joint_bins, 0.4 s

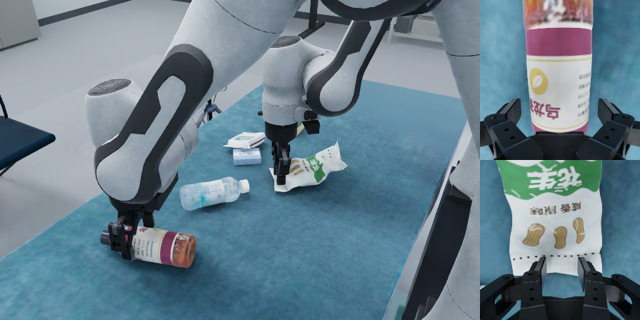R joints 19 20 8 -136 -4 155 130, 442 -23 31, -3 1 -100, -57 82 2, 36. L joints 11 30 -3 -118 2 148 126, 586 330 40, 0 0 -100, -26 96 -1, 85. Camera 123 743 621, 41 -72 -55, -87 -49 0

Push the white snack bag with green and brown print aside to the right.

108 101 150 81 127 148 32 108 130 100 127 122 125 106 128 254
